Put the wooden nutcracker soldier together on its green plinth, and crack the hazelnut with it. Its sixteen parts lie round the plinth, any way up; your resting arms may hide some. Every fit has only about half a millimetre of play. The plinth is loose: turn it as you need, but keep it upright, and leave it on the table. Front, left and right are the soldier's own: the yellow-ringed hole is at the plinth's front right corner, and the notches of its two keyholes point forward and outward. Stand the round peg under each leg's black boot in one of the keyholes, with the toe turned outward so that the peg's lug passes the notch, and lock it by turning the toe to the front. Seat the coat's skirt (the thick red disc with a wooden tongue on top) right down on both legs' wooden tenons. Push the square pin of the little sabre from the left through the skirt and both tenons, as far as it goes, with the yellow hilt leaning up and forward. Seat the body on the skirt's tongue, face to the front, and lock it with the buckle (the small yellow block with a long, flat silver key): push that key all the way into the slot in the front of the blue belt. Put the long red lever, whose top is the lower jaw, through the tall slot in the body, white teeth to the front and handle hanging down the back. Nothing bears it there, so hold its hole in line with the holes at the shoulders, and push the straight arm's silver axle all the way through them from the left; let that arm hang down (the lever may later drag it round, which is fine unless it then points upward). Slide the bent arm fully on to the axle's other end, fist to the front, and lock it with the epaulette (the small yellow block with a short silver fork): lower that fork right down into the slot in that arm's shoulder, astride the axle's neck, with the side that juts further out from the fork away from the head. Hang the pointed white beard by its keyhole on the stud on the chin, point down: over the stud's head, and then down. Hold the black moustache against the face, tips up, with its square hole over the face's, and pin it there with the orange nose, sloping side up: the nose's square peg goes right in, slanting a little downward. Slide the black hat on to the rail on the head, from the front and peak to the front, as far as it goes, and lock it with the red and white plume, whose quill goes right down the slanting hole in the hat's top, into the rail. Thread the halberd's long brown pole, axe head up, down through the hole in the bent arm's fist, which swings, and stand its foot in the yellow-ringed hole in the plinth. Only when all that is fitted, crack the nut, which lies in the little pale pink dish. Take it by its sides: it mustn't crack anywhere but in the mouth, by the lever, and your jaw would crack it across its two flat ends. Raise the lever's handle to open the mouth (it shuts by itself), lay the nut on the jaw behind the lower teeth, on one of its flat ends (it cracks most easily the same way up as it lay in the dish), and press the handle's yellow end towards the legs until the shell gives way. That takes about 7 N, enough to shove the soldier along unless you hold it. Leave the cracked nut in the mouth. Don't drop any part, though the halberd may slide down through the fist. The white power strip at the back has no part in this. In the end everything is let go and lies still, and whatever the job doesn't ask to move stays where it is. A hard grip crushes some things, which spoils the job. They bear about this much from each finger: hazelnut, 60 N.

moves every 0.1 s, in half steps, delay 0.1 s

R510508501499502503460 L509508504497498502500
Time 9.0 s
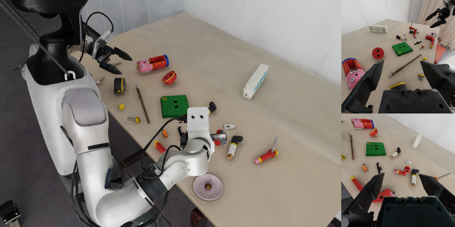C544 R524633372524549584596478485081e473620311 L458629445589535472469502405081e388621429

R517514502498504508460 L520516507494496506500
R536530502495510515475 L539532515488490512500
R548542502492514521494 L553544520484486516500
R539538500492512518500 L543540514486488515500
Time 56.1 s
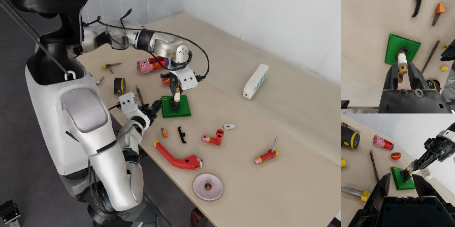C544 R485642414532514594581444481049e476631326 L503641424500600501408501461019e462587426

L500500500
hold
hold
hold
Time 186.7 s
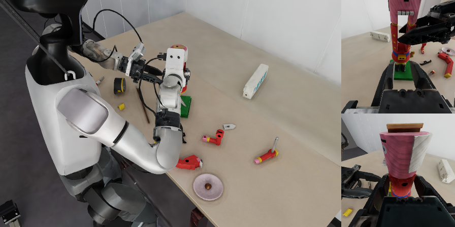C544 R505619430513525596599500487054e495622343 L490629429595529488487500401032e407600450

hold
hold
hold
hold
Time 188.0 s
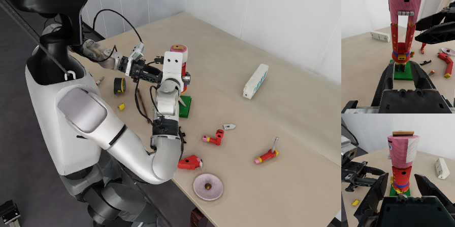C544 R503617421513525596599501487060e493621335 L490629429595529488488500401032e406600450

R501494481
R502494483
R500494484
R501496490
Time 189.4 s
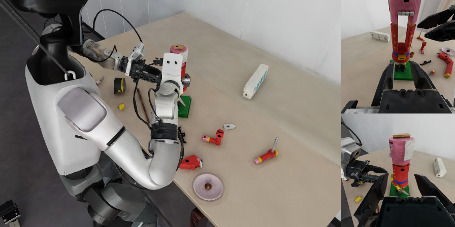C544 R503616418513525596599501486060e493621332 L490629429595529488488500401032e406600450

R497494495503490501516 L485498497505508504523
R495488487507480500508 L469498495511516510513
R491482480511472503500 L457500493515524514500
R490478476514466504500 L448504494521530520500
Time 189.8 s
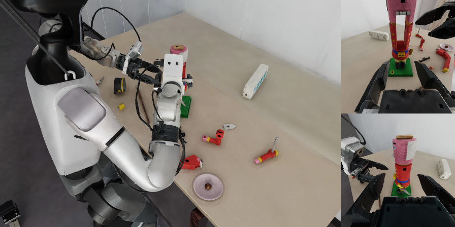C544 R502615416503523597600503496075e492619330 L487629429593533484482504402055e404596449

R488472475515462503500 L445504493524532521500
R486472471515458503500 L445506497524534521500
R487472470514458504500 L446506499524536521500
R487474470515458505500 L449508504525536520500
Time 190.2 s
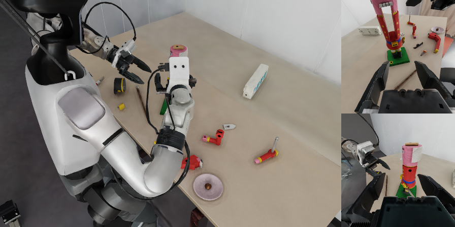C544 R499611411476513596597505524075e492617326 L475629429582549470459514410055e398585446

R486474469515458505500 L450510510526534522500
R486472469516458504500 L452514514526534522500
R486472469514458504500 L455514517526532522500
R486474469514458504500 L455518522527532523500
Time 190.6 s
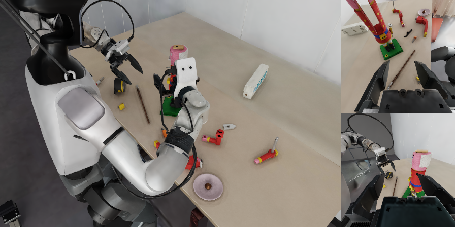C544 R496607406454505589589505546075e493616327 L467630430569561463441520422055e396580444

R484478468513458506500 L457518525529532522500
R484480468514456508500 L460520530529530522500
R484478468514456508500 L459520533529530522500
R485478470513458506500 L465520535527530523500
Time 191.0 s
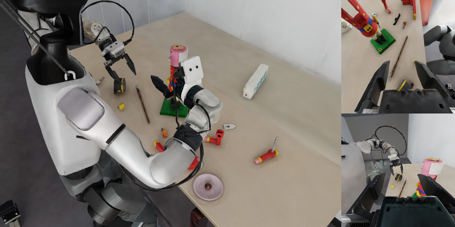C544 R494603400433497574574502567075e495615331 L460633433552576461423522440055e396580443

R486480471511462507500 L466522534526532522500
R490484478508472507500 L468522537528530521500
R492488486506480506500 L470522540528530521500
R495492491504488502500 L475524540528532521500
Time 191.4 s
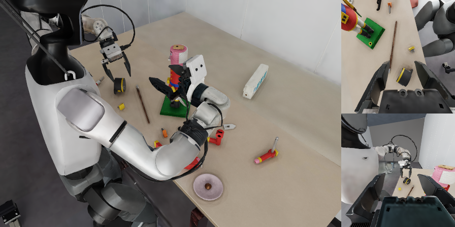C544 R492600396419490558558499582075e498614334 L453636439532588465409518463055e398582445

R496494498502494503500e506486499 L476526542528532521500
R497494499e506484494 L478526545528530521500
R498494501 L481522543524526518500
R499494503 L486518536520520514500
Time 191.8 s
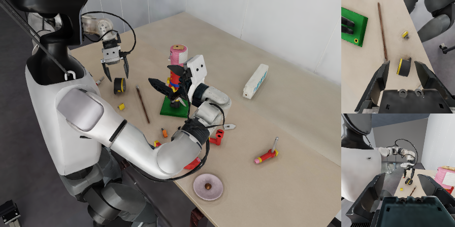C544 R491600395417490556556500583075e498613334 L450640444517595473402512482055e400586447

R499494503 L489516529516514512500
L491516524513512511500
L494514522511510510500
L493512520509510508500
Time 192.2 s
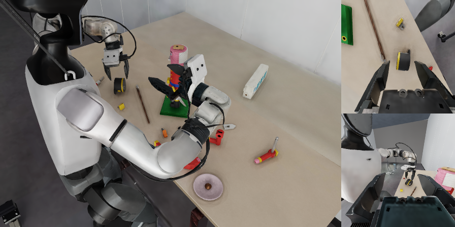C544 R491599395417489555556500583075e498612334 L449643449507598481400506494055e403589448

Re504486495 L496510516508508507500
Re506484494 L496510516508506507500
L497510515508508507500
L498508513506504506500
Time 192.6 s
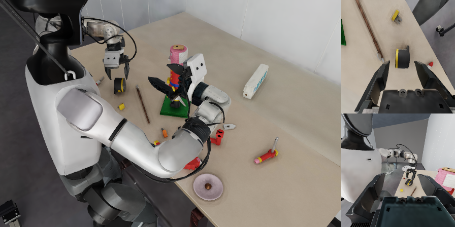C544 R491599395417489555555500583075e499611334 L448644451502599486400502500055e404590449

L498504508
L499502505
L500500504
L500500504
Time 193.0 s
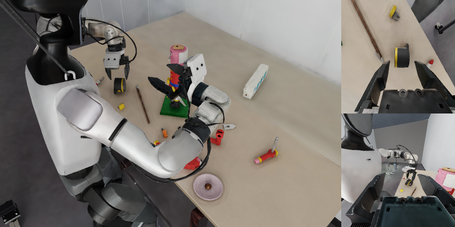C544 R491599395417489555555500583075e499611334 L448645452501599487400501501055e405591449

L500500504
hold
hold
hold
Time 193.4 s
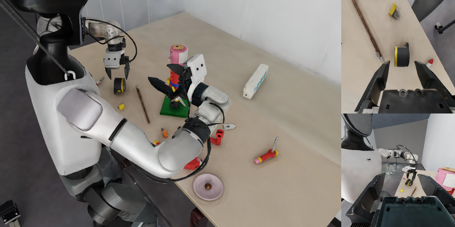C544 R491599395417489555556500583075e499611334 L448645452501599487400501501055e405591449

hold
L502508499
L501516497
L499528498
L498534497
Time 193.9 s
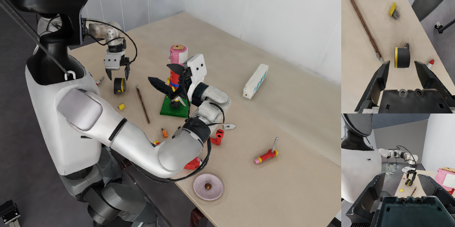C544 R491599395417489555556500583075e499611334 L448647452500599487400500501055e405592450

L499528498
L499524498
L499522498
L499520498
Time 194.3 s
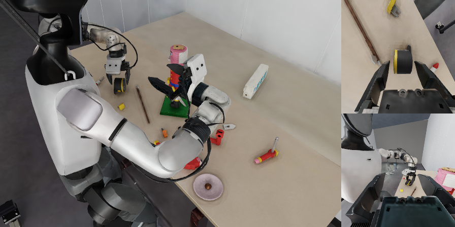C544 R491599395417489555556500583075e499611333 L448651451500599487400500501055e406594450

L499518498
L499518498
L499518498
L499514498
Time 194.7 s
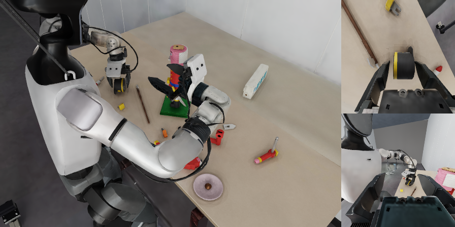C544 R491599395417489555556500583075e499611333 L448654451500599487400500501055e406595450

L499514498
L499510498
L499506498
L497502499500500500466
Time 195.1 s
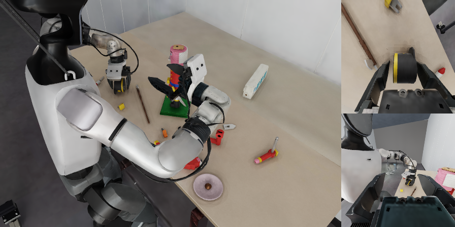C544 R491599395417489555556500583075e499611333 L448656451500599487400500500055e406596450

L499502498499500498466
L499502498499500498479
L497502499500500500487
L497502499500500500487
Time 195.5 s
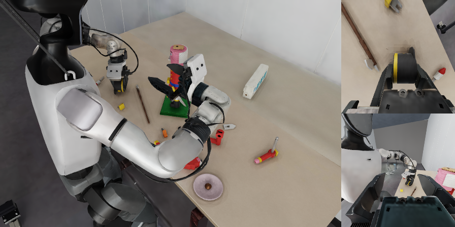C544 R491599395417489555556500583075e499611333 L448656451501599487400501501034e406596450

L497502499500500500487
hold
hold
hold
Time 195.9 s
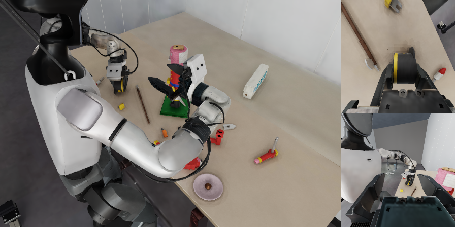C544 R491599395417489555556500583075e499611333 L448656451501599487400501501034e406596450

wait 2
R495498499498504501500 L499496498
R490494499497506502500 L499492498
R475486496490512503500 L499480498
R464478498486518504500 L500468500
R456474496478520499500 L509456495495504496490
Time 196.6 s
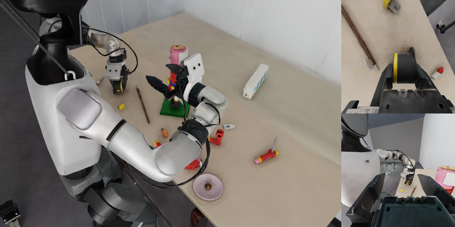C544 R488598395423492563563506578075e497608328 L448654451500599488400500501034e405594450

R452470498475518496500 L513452490491508492490
R457474497472514496500 L521452481484514484490
R461478497472512496500 L530454476478518478490
R473486497479508496500 L536452467473522474490
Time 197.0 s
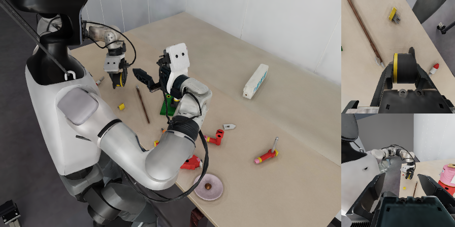C544 R482594395429505570570514570075e495601321 L449648449504598482400506506034e405592450

R482490497485504497500 L541450462471524470490
R493494500493502500500 L542448453470526469490
L542448450470526469490
L541444448469526467490
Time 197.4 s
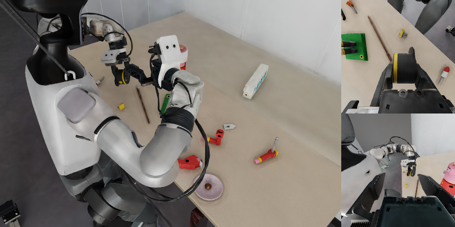C544 R479592394431513571572519567075e495595319 L455641443515592465404522517034e406592450

L540442446467526468490
L537438444467524468490
L536436442469524467490
L533434441469522467490
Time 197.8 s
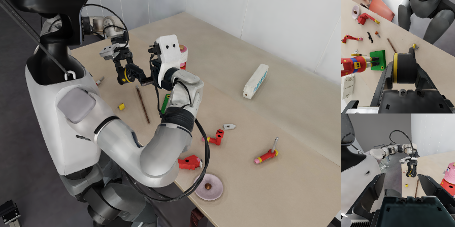C544 R479592394431513571572519566075e495595319 L462632433524579444414544525034e408594451

L533432441468522465490
L530430441466522466490
L529430439466522466490
L528428440466522466490
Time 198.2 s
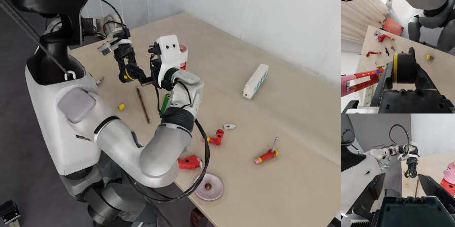C544 R479592394431513571572519566075e495595319 L466624424528565429425561526034e411597451

L525428439466522466490
L521428441466520466490
L518428443466520466490
Re501512502 L515428443465520465490
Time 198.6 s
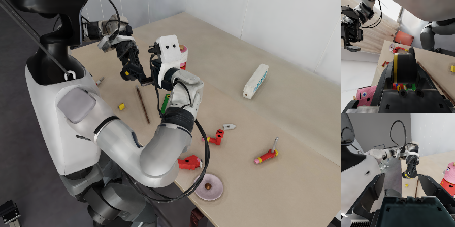C544 R479592394431513571572519566075e495596319 L471614413528542414442579520034e416601451

Re501512502 L513428444465520465490
L507448464479514475490
R502504499 L505456469481512479490
L505456469480512477490
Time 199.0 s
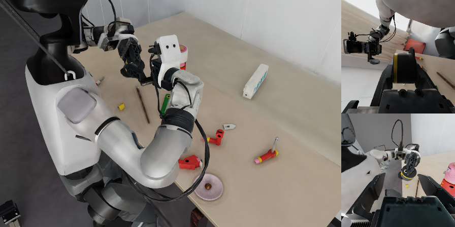C544 R479592394431512571572519566075e495596319 L473606406525524406456589511034e421605450

L506456466479514475490
L505462474483510480490
L505468476485508483490
L503472482487508486490
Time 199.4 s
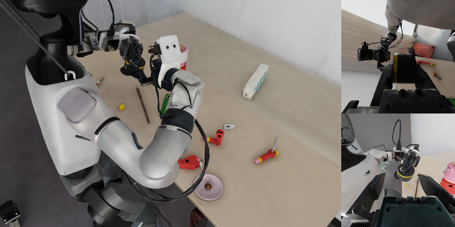C544 R479592394431513572573519566075e495597319 L475602401522512403465594504034e424607450

L502476483487508486490
L501476486490506487490
L501482490494504490490
L501482490493504492490
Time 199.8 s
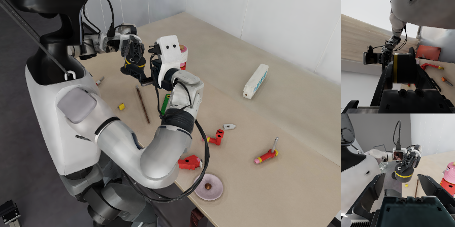C544 R479592394431513572573519566075e495597319 L475599398519506402471596500034e427609448

L500480488492506491490
L500480488492506491490
L499484491495504491490
Re502510503 L498488497497502495490
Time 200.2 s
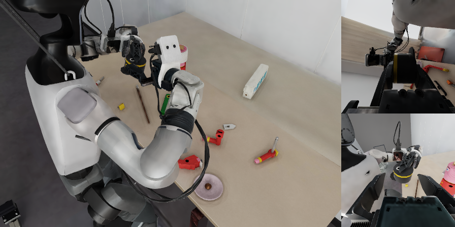C544 R479592394431513572573519566075e495597319 L476598396517502402473596497034e428610448

Re502510503 L498488497
L496488498
L496490498
L497490499
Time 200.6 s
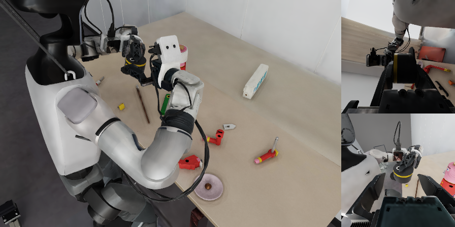C544 R479592394431513572572519566075e495598319 L476598396517502401474597497034e429610448

L499492498
L499494498
hold
hold
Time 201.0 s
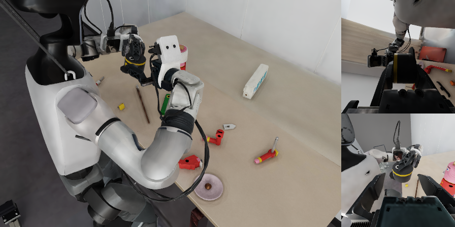C544 R479592394431513572573519566075e495598319 L476597396517501401475597497034e429610448

hold
R497502506501502502500
R494504513501504502500
R486504520500504504500
R484504521
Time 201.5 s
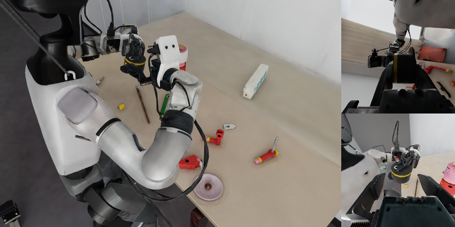C544 R479593396433512573574518565075e495599320 L476597396517501401475597496034e429610448

R482504517499502505500
R486504515
R486502513
R486502513
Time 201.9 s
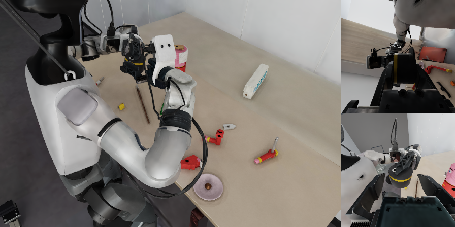C544 R477593399434512575575519563075e496600321 L476597396517501401475597496034e429610448

R487502510
R488502507
R488502507e504514511
R491500505e503514510
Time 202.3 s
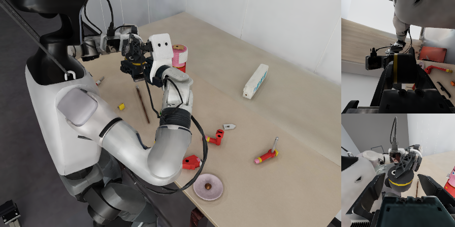C544 R475594401434512575575520563075e497601323 L476597396516501401475597496034e429610448

R495498503
R500498500502500499466
R498498501503498501466
R500498500502498499479
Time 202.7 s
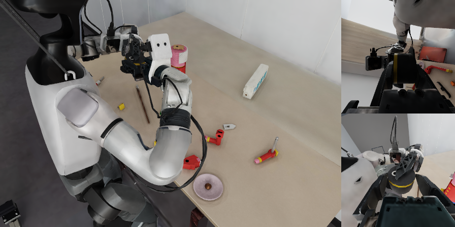C544 R474594401434511574574521563058e497602324 L476597396517501401475597496034e429610448

R500498500500500500488
R498498501500500500487
R498500501500500500487
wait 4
L500500500500500500514
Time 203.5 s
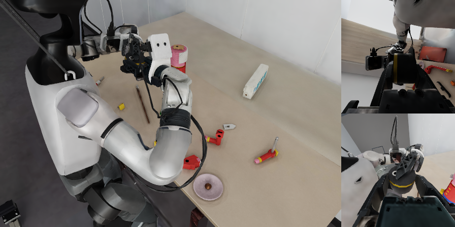C544 R474594401434511574574520564054e497603324 L476597396517501401475597497034e429610448

L500500500500500500511
L500502500500500500508
hold
hold
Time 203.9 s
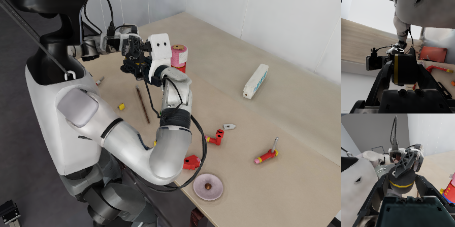C544 R474594401434511574575520563054e497603324 L476596396516500401476597496044e429610448

hold
L500502507
L498502513
L497502530
L494500541
L496498533
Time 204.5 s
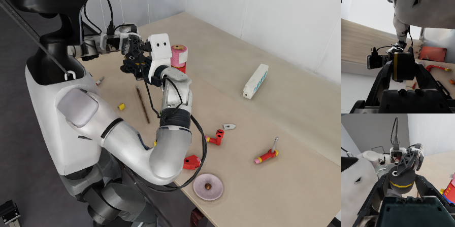C544 R474594401434511574575520563054e497603324 L475597400516501401475597496044e428609448

L496498528
L496500528
L497498530
L496498525
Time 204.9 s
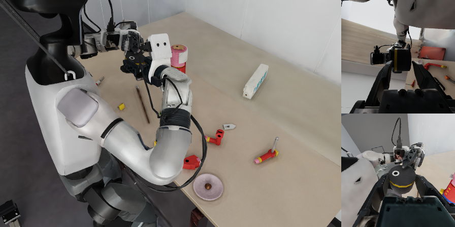C544 R474594401434511574575520564054e497603324 L474597404516500401476597496044e428608449

L498500520
L498500520
L499498519
L498498520
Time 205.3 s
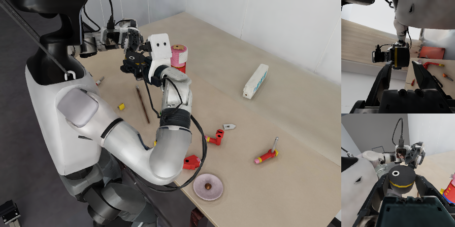C544 R474594401434511574574520564054e497603324 L474596408516500401476597496044e427607449

L497500515
L499500510
L501500506
L502500503
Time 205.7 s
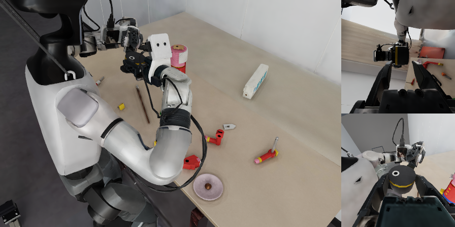C544 R474594401434511574574520564054e497603324 L473596409516500401476597496044e427607449

hold
hold
hold
R510494501500504500490 L501498509498498504526
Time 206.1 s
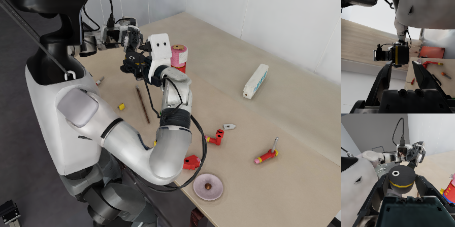C544 R474594401434511574574520564054e497602324 L473596409516500401476597496044e427607449

R520486502502510499490 L500496516492496507526
R539474512502522499490 L499490531482494513515
R556466521502532499490 L501490541476492519500
R564464530500538500490 L503488549467490524500
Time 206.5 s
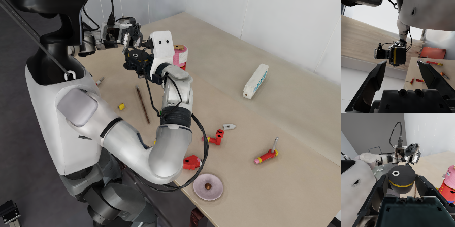C544 R478591402440512579579519558054e497601324 L473595413518495402472595490069e426607450

R565468536499542498490 L507490552464488526500
R558478545496544498490 L510492550463488528500
R553492550494546497490e518500536 L514496548465488527500
R539504556493546495490e520506546 L516500544465486527500
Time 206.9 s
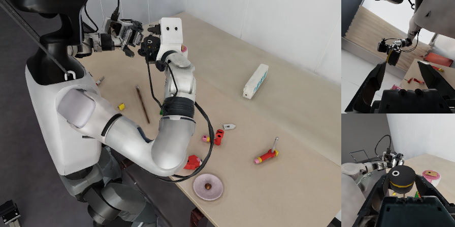C544 R487586409461513591592517536054e499597327 L474594421527479406459586469070e423608449

R530514559489544493490 L519504540463486528500
R514524564487544486490 L523506535463486528500
R504532567486542485490 L528508532463488528500
R498540564486538485490 L532512528465488527500
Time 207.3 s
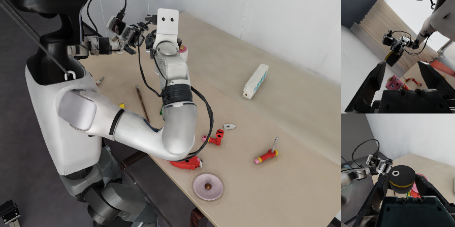C544 R491588422491521597599510507054e503598338 L477595428541463416449567446070e420610449

R499540561489536485490 L535516524465488527500
R506534545492528486490e500516567 L537522520463488528500
R515524533495522487490 L540524516463488528500
R525510515498516489490 L543528510463488528500
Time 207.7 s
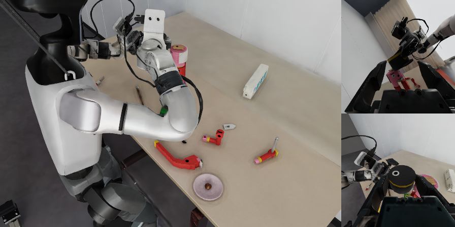C544 R489593430505526596600505493054e505599349 L483597431552455428445547431070e420612448

R526502505500510493490 L546532503465488527500
R517496502502504496490 L549536497467490526500
R512496500 L546536492470492524500
R508494502 L533530493479494519500
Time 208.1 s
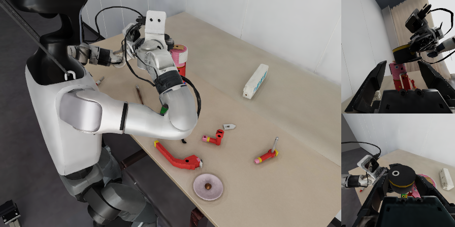C544 R491595431510527596599502489054e504600351 L492602432566449445446519418070e421615447

R508494502 L527526491484496516500
R508492502 L524522490486496513500
R505492501e497512511 L522520487488498512500
R505494501e497514511 L516518488492498509500
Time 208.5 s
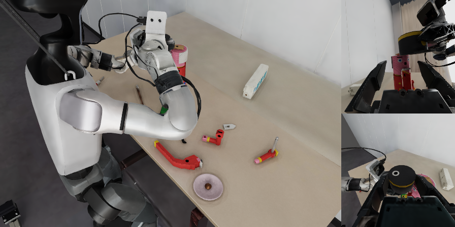C544 R492595432510527596599502489054e504600351 L496606432572449453448506415070e422617445

R504494500 L515516489493498508500
R506496499 L508512491496500505500
L507512489496500505500
L510512489496500505500
